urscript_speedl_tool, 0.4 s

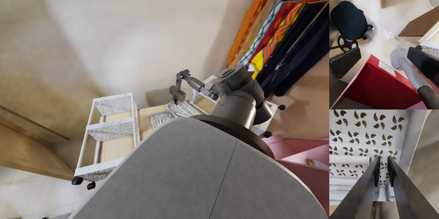R 117 820 768, 0 100 0, -65 0 76, 13. L -644 563 -102, -3 100 4, 59 -1 80, 94. Base. Head -53 52. Camera 843, 0 77 64, 100 0 0

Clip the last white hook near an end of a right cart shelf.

speedl(in_tool([-0.001, 0.000, -0.016, 0.01, 0.00, 0.00]), a=5) # right
rq_move(221) # right
speedl(in_tool([0.000, 0.000, 0.000, 0.00, 0.00, 0.00]), a=5) # left
rq_move(1) # left
set_base([0.000, 0.000, 0.000])
set_head([0.00, 0.00])
